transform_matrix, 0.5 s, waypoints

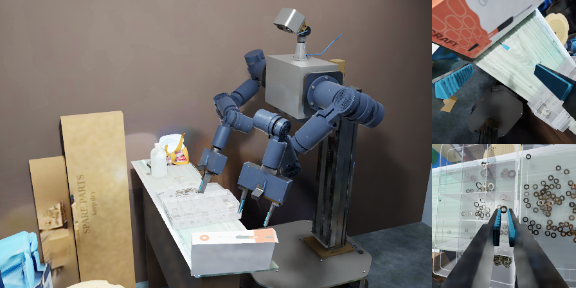R 452 75 77, 44 17 -88, 1 -98 -19, 9. L 390 426 132, 30 -1 -95, 62 -75 20, 92. Camera 952 1616 860, -32 -88 -34, -94 34 0
right matrix: 0.898 0.008 0.439 0.452 -0.075 -0.982 0.173 0.075 0.433 -0.188 -0.882 0.077; gripper: 0.009
left matrix: 0.722 0.624 0.298 0.390 0.656 -0.755 -0.009 0.426 0.220 0.202 -0.954 0.132; gripper: 0.092

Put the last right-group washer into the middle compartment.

right matrix: 0.898 0.009 0.439 0.466 -0.075 -0.982 0.173 0.081 0.433 -0.188 -0.882 0.057; gripper: 0.006
left matrix: 0.723 0.624 0.298 0.389 0.656 -0.755 -0.010 0.424 0.219 0.203 -0.954 0.131
